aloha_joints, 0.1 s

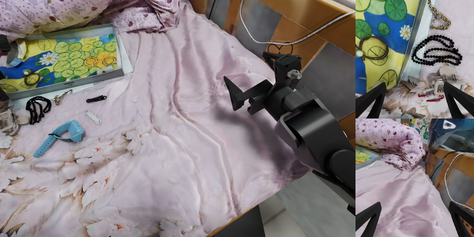R joints -6 39 36 -131 -9 -18 29, 492 -131 140, 91 42 -5, 41 -85 33, 99. L joints 98 -75 -114 77 75 -52 -61, 493 495 78, 4 -5 -100, -82 -57 -1, 85. Torso joints 220. Base. Camera 218 27 401, 48 0 -87, 0 -100 0
[1.711, -1.305, -1.991, 1.343, 1.308, -0.903, -1.059, 0.85, -0.109, 0.679, 0.621, -2.285, -0.161, -0.308, 0.512, 0.99, 0.220, 0.000, 0.000, 0.000]

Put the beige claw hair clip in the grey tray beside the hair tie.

[1.736, -1.415, -2.005, 1.504, 1.329, -0.838, -1.152, 0.86, -0.109, 0.679, 0.621, -2.285, -0.161, -0.308, 0.512, 0.99, 0.220, 0.000, 0.000, 0.000]
